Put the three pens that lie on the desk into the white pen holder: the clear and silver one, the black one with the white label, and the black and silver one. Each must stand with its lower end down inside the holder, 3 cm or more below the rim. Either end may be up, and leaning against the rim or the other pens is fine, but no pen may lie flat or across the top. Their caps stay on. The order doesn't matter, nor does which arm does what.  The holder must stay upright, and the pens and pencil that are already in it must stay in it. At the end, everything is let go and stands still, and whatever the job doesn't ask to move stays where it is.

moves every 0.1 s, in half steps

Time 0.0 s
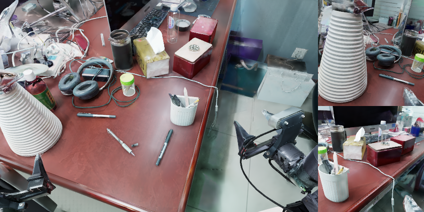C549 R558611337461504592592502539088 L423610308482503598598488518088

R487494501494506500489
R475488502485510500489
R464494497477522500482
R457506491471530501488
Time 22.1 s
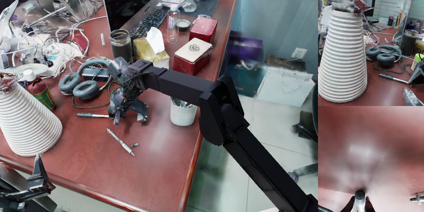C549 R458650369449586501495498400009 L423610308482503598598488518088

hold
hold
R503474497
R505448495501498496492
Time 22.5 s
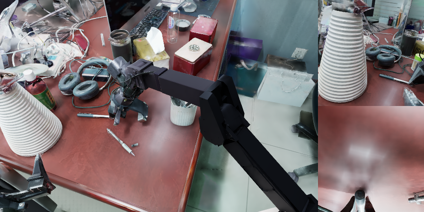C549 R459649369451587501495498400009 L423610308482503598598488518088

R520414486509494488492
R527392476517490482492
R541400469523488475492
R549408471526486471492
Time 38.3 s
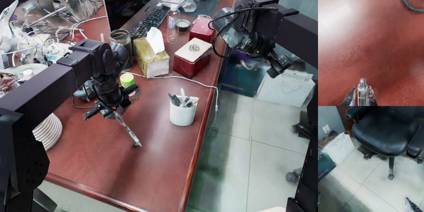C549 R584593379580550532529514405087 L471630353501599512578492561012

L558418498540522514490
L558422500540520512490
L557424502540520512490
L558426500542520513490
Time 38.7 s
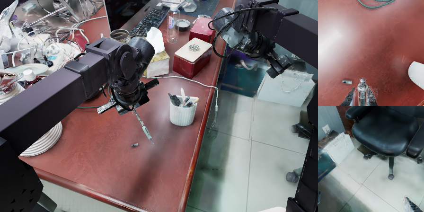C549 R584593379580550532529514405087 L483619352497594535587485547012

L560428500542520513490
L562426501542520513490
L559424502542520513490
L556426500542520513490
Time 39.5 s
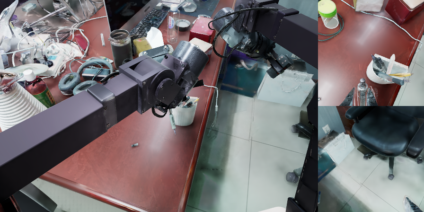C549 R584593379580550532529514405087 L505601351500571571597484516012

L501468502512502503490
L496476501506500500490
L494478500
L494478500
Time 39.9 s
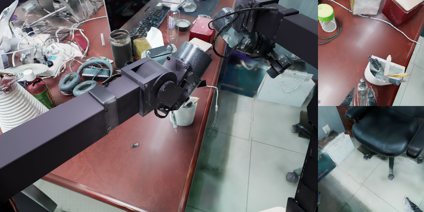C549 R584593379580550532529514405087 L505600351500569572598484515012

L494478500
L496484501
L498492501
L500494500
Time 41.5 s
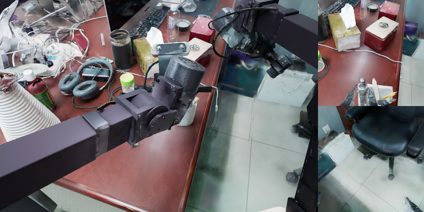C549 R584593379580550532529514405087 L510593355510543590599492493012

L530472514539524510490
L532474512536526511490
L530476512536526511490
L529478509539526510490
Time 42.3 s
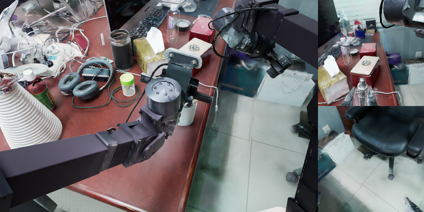C549 R584593379580550532529514405087 L517587360531504595594513469012

L511538505513512505490
L507540504506508501490
L503542505
L503546505
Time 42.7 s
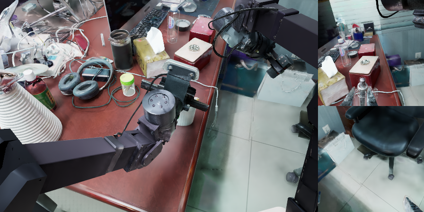C549 R584593379580550532529514405087 L517595361534499594593516467012

L505548505
L503550505
L502556507
L502556507
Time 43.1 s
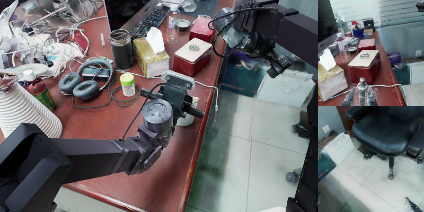C549 R584593379580550532529514405087 L516604363534499594593516466012

L503540503
L504532501
L504530501
L504538501
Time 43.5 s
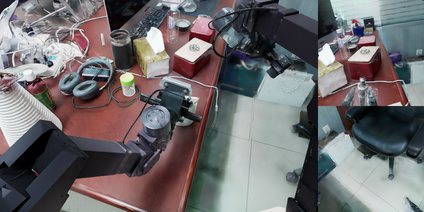C549 R584593379580550532529514405087 L515609364534499594593516466012

L506534500
L504526499
L504524499
L504524499
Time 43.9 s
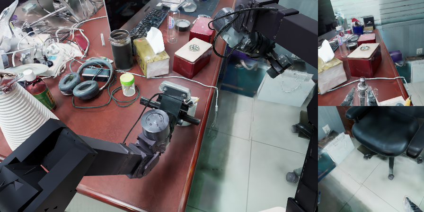C549 R584593379580550532529514405087 L515613364534499594593516466012

L506526500
L506524500
L504520499
L505512497500504502514
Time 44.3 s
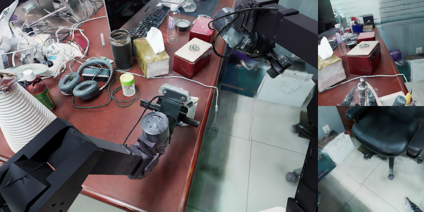C549 R584593379580550532529514405087 L515615365535499594593516466012

L505510497500504502513
L505510497500504500510
L505510497
L505510497
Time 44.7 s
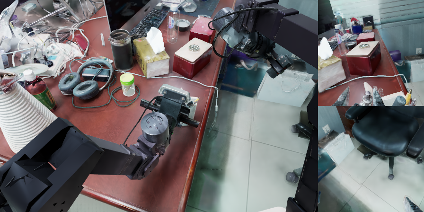C549 R584593379580550532529514405087 L515615365535498594593516466023

L505508497
L502504499
L502504499
hold
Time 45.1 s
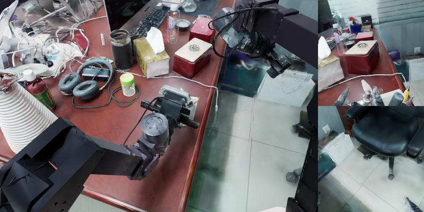C549 R584593379580550532529514405087 L515616364536499593592516465023

hold
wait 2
L493488486
L489474470
L485454453
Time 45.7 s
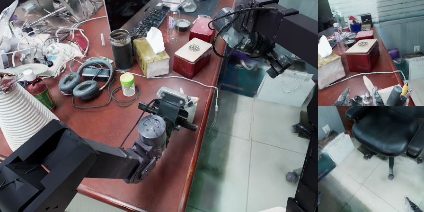C549 R584593379580550532529514405087 L514616362536500593592517464023

L484444440
L479464460500498500540
L478484482498498501540
L478500497498498501540
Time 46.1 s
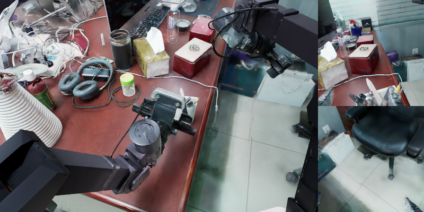C549 R584593379580550532529514405087 L510608354536499593592516464062

L482498498498498501532
L484494496500500500519
L485492494500500500507
L485494494
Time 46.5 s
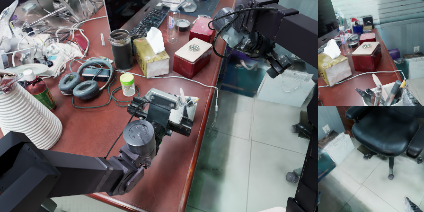C549 R584593379580550532529514405087 L507608353536500593592517465087

L490492498
L496492499
L500494500
L500494498
L500494500
L500494500
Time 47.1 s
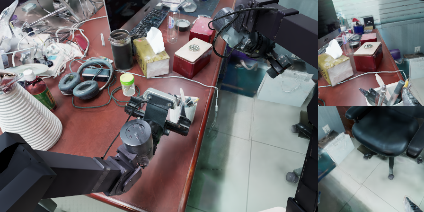C549 R584593379580550532529514405087 L506608353536500593592517465087

hold
hold
hold
hold
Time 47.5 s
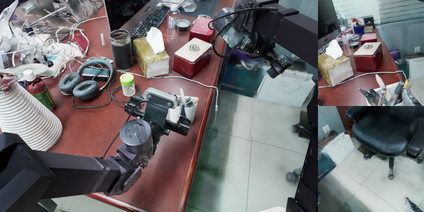C549 R584593379580550532529514405087 L506608353536500593592517465087

hold
hold
hold
hold
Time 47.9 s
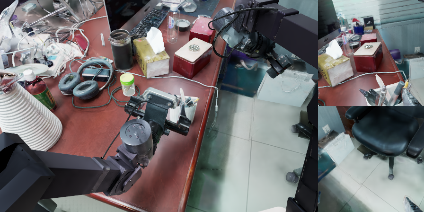C549 R584593379580550532529514405087 L506607353536500593592517465087

hold
hold
hold
hold
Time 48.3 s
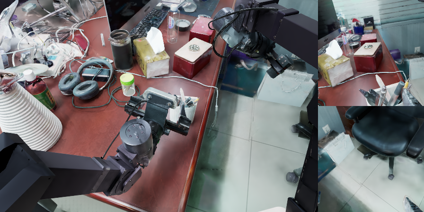C549 R584593379580550532529514405087 L506607353536500593592517465087

hold
hold
hold
hold
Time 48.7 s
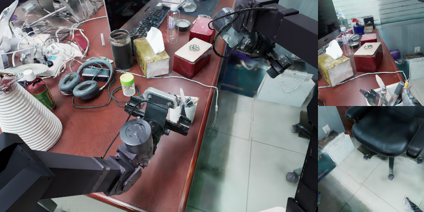C549 R584593379580550532529514405087 L506607353536500593592517465087

done
